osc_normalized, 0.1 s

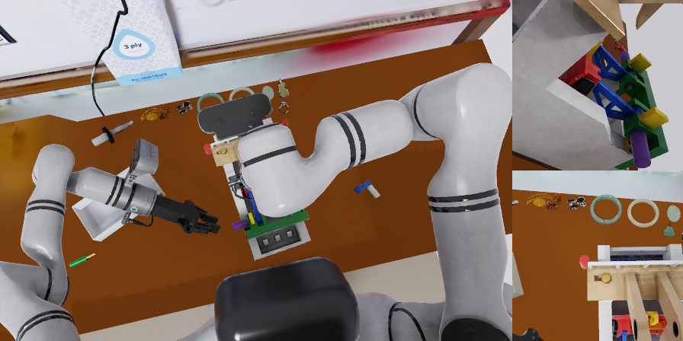R 285 -25 270, 20 2 -98, 11 -99 0, 18. L 240 76 131, -42 -76 -50, -70 -8 71, 24. Camera 118 7 975, 25 -6 -97, -22 -97 0

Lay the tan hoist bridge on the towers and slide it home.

[0.000, 0.000, 0.000, 0.001, 0.001, -0.012, 0.05, 0.000, 0.000, 0.000, 0.000, 0.000, 0.000, 0.24]
